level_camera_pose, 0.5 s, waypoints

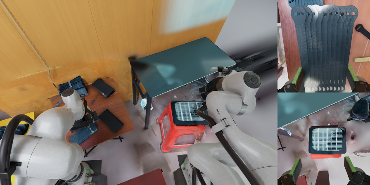R 410 751 523, -4 88 47, 100 2 5, 91. L -387 1026 456, 2 100 -5, -51 6 86, 89. Camera 1140, -1 82 57, 100 1 0
R603688381496588547600502505091 L403756364502600495449506586089

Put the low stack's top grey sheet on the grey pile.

L397766353502600498429502570077
